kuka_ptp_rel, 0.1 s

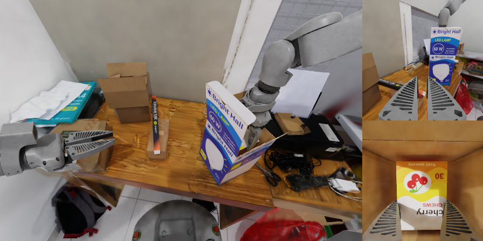R joints 93 -51 -161 -130 33 -27 47, 393 -255 200, 1 0 -100, 93 36 1, 108. L joints 121 57 -45 -117 -54 -13 -59, 332 216 297, 42 -87 -25, -90 -43 0, 22. Base. Head -4 48. Camera 55 22 679, 67 -7 -74, -6 -100 4

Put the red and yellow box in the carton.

R: PTP_REL {A1 -4.53, A2 -1.12, A3 1.63, A4 0.56, A5 -1.93, A6 -1.40, A7 -1.27}
R: GRIP(101.8)
L: GRIP(23.6)
